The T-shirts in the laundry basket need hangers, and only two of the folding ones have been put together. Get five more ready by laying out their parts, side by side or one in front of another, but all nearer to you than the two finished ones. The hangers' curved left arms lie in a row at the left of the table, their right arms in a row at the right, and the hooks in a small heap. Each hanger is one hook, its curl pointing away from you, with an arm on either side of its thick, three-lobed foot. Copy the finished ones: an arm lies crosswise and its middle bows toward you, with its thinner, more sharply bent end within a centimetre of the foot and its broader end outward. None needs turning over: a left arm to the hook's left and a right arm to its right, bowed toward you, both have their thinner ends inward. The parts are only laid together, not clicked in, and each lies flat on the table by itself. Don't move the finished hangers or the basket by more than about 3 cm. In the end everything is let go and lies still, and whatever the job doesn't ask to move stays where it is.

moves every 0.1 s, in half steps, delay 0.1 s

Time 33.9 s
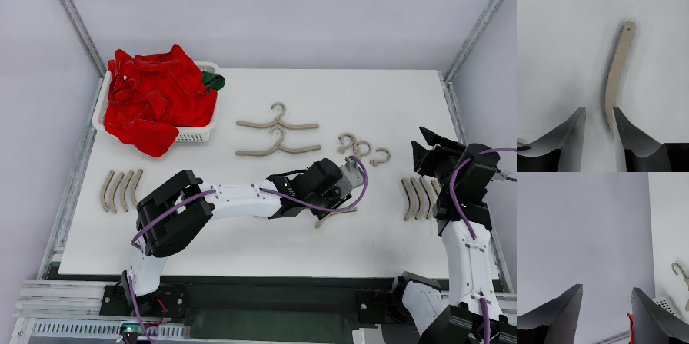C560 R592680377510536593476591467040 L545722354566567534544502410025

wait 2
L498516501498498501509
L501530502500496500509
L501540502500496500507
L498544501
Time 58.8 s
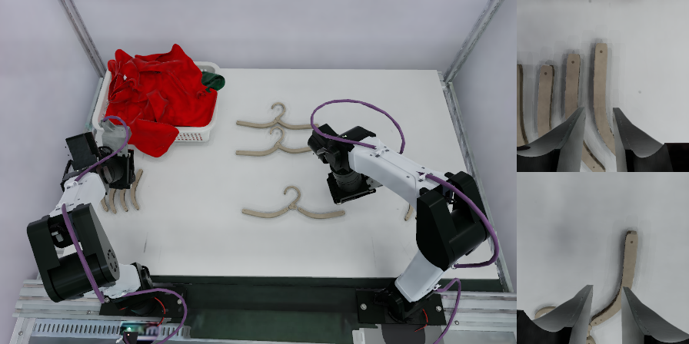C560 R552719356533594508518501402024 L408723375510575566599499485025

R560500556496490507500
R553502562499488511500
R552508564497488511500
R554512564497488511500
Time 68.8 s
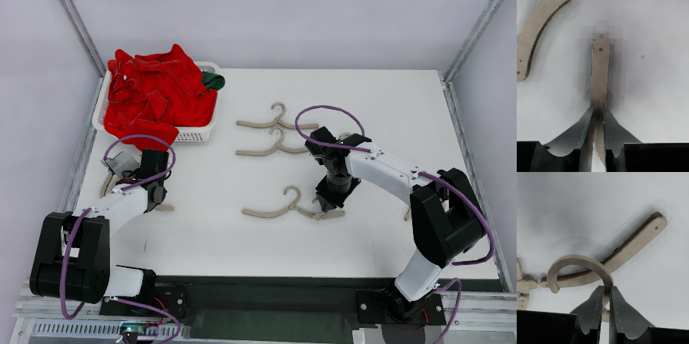C560 R541726351512599508575496434008 L417733362452577542565499576011

R437500456509480502494 L489498497502494506490
R437502456509480502494 L489498497502494506524
R437504456509480502494 L489498497502494506524
R445506462506482500494 L487490499492496494522
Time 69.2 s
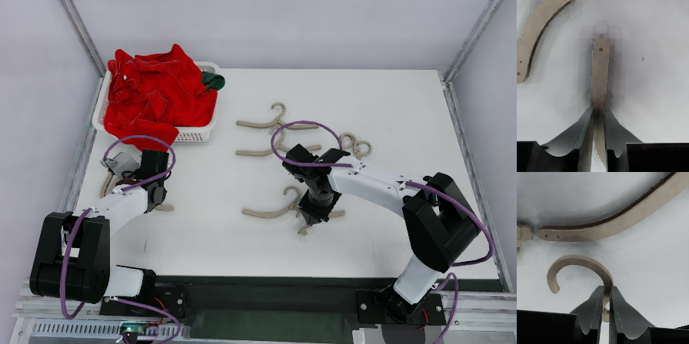C560 R530727342510599510583497445008 L417733362451576543564499577022

R451510466506484500494 L487482504482498482500
R470524484506492498494 L488484508473502472500
R484534496506498498494 L493486512469508465500
R497534505 L504498507466514460500
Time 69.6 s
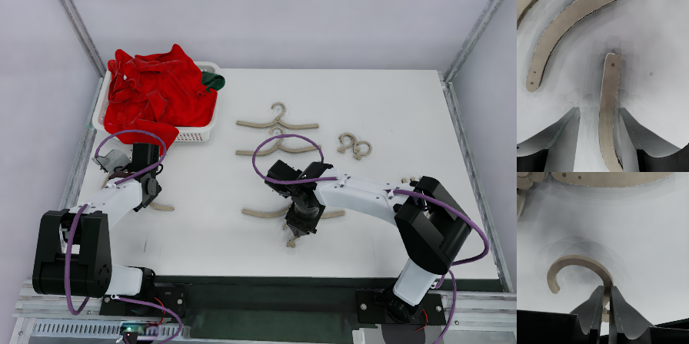C560 R523729336508599512588498452008 L414731363453581537560499580034

R502528508 L510506499463518457500
R499514511506500500494 L512504499462518455500
R499506511506500500494 L512500499462520455500
R501502510506500498494 L513496501464520454500
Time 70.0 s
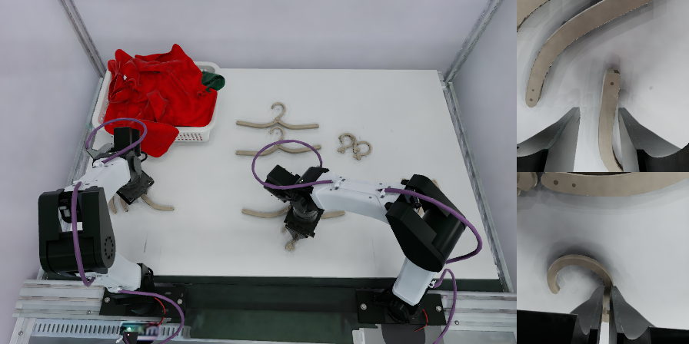C560 R522733336508599512587498451007 L412732365468592524561501579034

R504502507 L512496499464518454500
R506502507 L513494494463518452500
R504502507 L512492492463516452500
R504500505 L516490489472514462500
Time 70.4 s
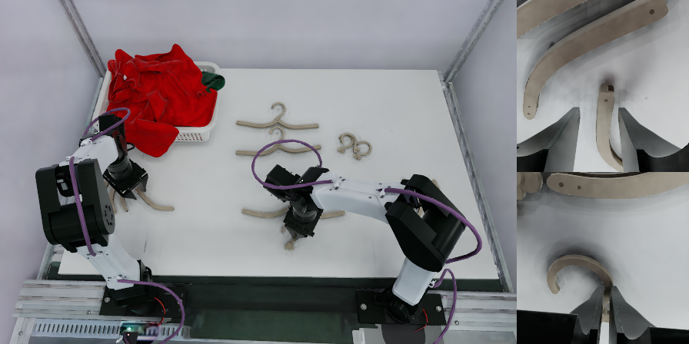C560 R522733336508599512587499451007 L410733367484598511564502577034

R503500503 L519488486482512472500
L522492481490510480500
L518494489496508485500
L513498494499506488500
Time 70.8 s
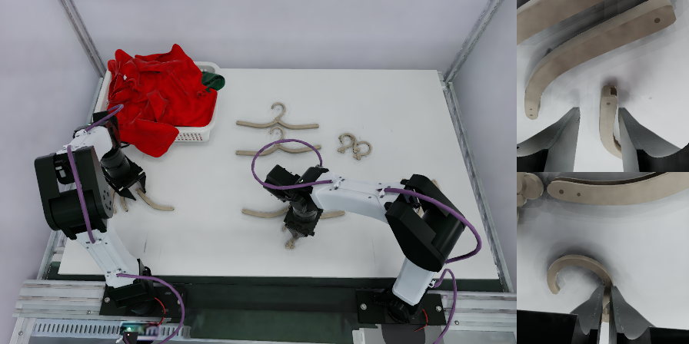C560 R523733337509599514587499451007 L410734366495600501567503574034

L511502495497506490500
L511508495497506490500
L511508495497504490500
L511506495497504490500
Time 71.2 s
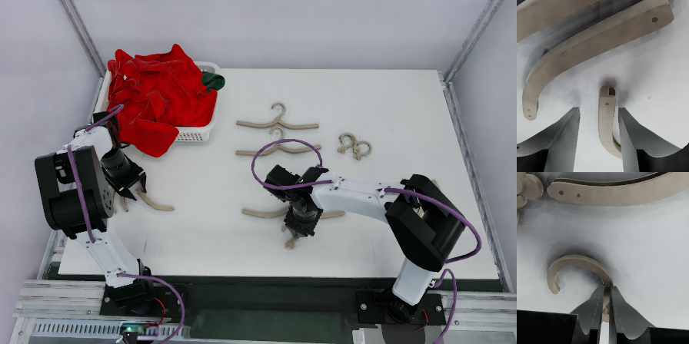C560 R523733337509599514587499451007 L411735366496600501567502574034

L510502493497504490500
L510500493497504490500
L510500493497504490500
L510500493497504490500
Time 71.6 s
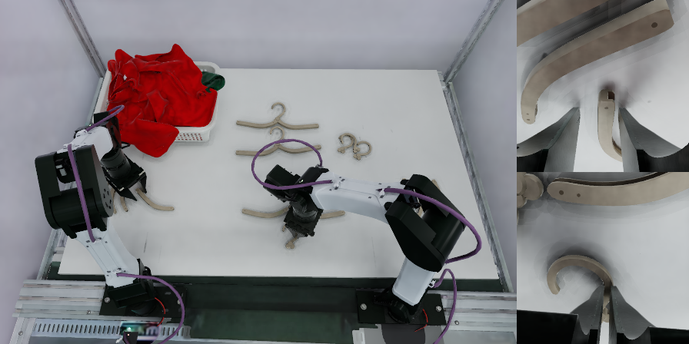C560 R523733337509599514587499451007 L411735366496600501567502574034

L510500493497504490500
L508498491498504492500
L504498493
L502498493
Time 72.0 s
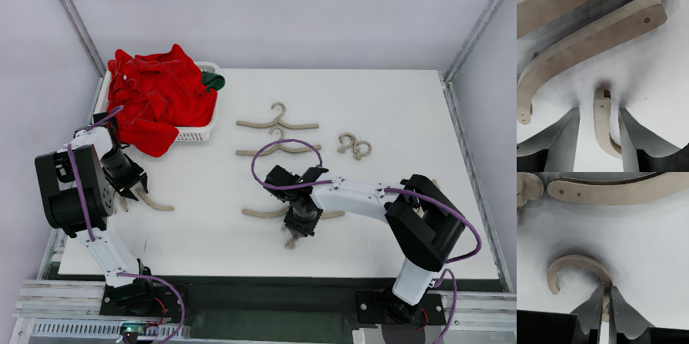C560 R523733337509599514587499451007 L412735366499600501569500573034

L500498494
hold
hold
hold
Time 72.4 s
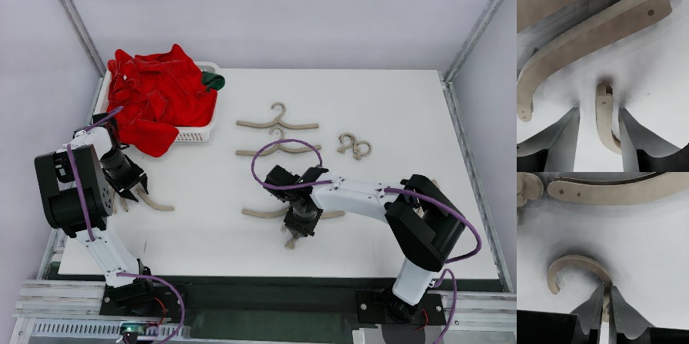C560 R523733337509599514587499451007 L412735365501600500569500572034

hold
hold
R500500500500500500528 L499500502501498502467
R500500500500500500528 L499500502501498502467
R500500500501500502524 L499500502501498502478
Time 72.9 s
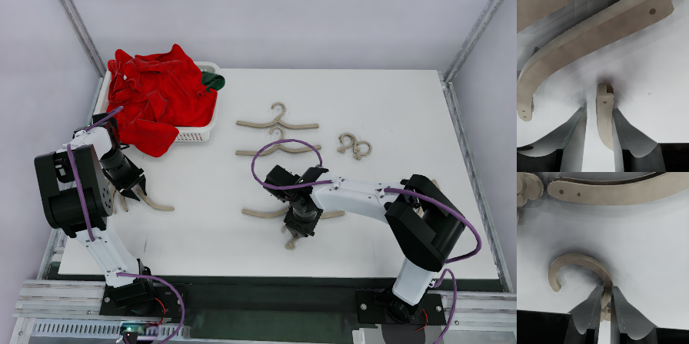C560 R523733337509599514587499451021 L412735365501600500569500572017

L501500502501500502490
L501500502500500500490
L501500502500500500490
R497498503
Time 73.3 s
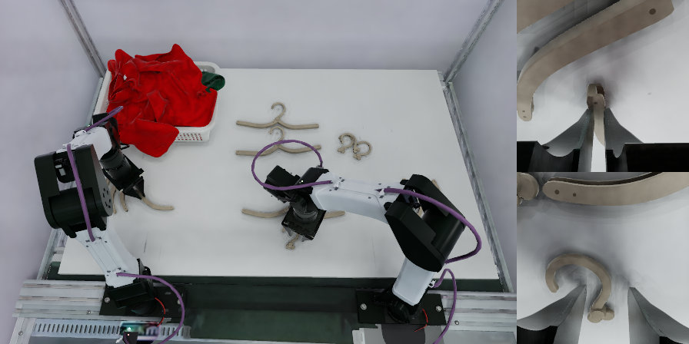C560 R523734337510599514587498451034 L412735365501600500569500572011

R498462501 L501464502
R498428501 L501428502
R508408506501496502500 L510410499502498501490
R516400512501494502500 L520400496507496502490
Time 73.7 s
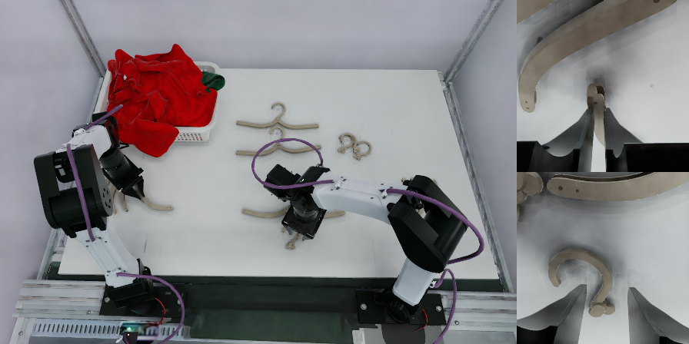C560 R523730337509599515587499451034 L412733365502600497569501572011

R548432515496488501490 L544422481507494502490
R576466518491482496490 L566446469504490501490
R595486525491478496493 L583470464502488499490
R596496524491474496500 L587488454500486500490
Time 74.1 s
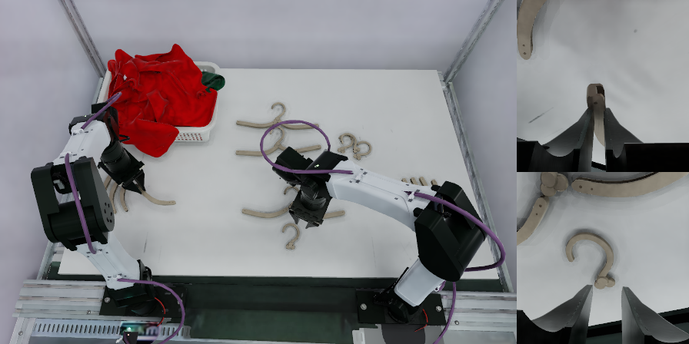C560 R527720341505599516588503454025 L418723363501600501568499573011

R592498522491470498500 L585492455500482500490
R584496526492468500500 L582490460502482499490
R583496528492466502500 L581488462504480501490
R582496531492466502500 L581490462504480501490
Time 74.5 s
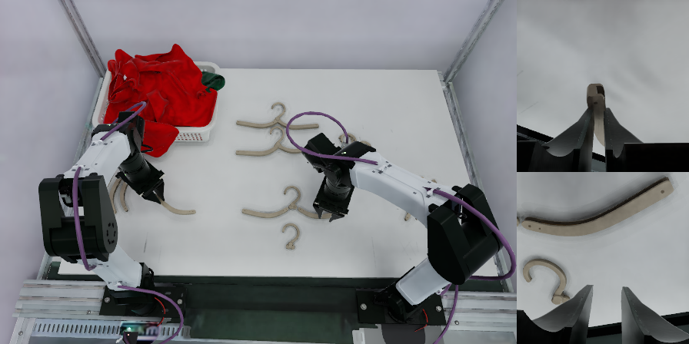C560 R542720345506599512592499461024 L431723356501600498566500575011

R580496531495466504500 L581492462502478501490
R580496531495466504500 L581492462502478501490
R578496534497466503500 L579494463502478501490
R579496536497466503500 L578494459502478501490
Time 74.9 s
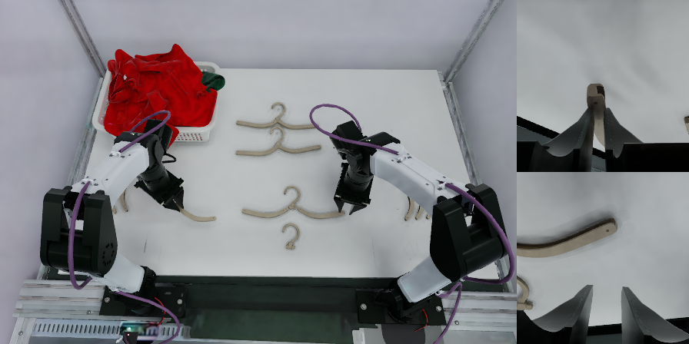C560 R554720350505600508595498470024 L445722350501600499562500578011

R578496538497464503500 L576494461502476501490
R579496542497464503500 L574494462502476501490
R577496544495466504500 L574494462502476501490
R579498544495466504500 L574496460502476501490
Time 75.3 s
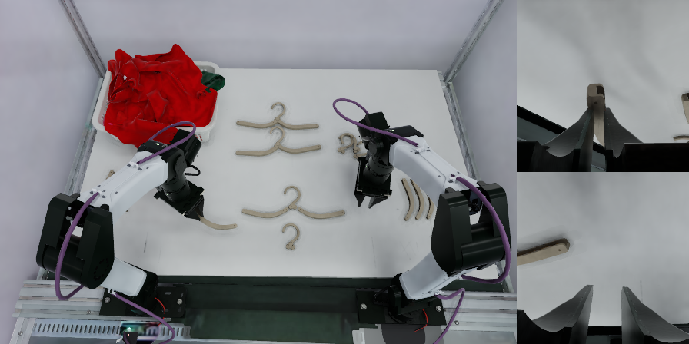C560 R567720355503600507598498481024 L458722344502600499558500581011

R580498539495466504500 L574500462502476501490
R579498537493466504500 L574504462502476501490
R581502535492466502500 L573508464502476501490
R579506537492468502500 L573512464503476503490
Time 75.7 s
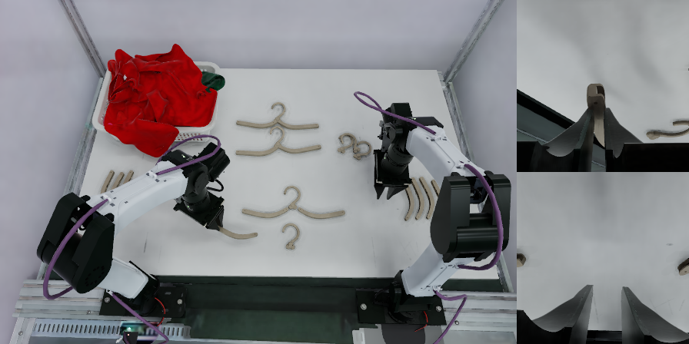C560 R579721361502600505600498492024 L471722336502600498554500584011

R557506523494474502500 L551512481503478503490
R552506521495476504500 L549512488505478503490
R547504520495476504500 L546508495504480501490
R549504525495478504500 L550508494506482500490
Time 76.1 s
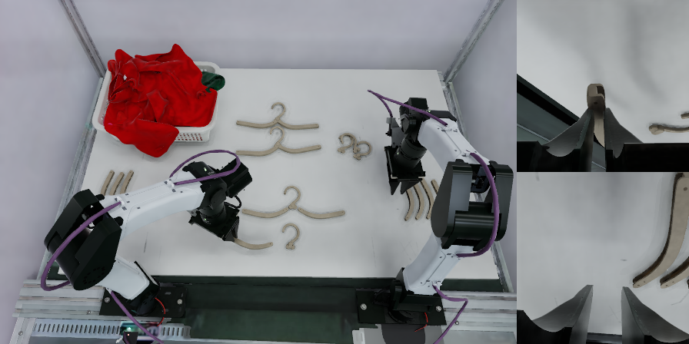C560 R588722364502600502600498502024 L479724331500600497549503587011

R539504520497484503500 L543502496506488498490
R531504514495486504500 L532496510507490496490
R528502511497488503500 L520490517509490495490
R529502515497488503500 L516490518507494496490
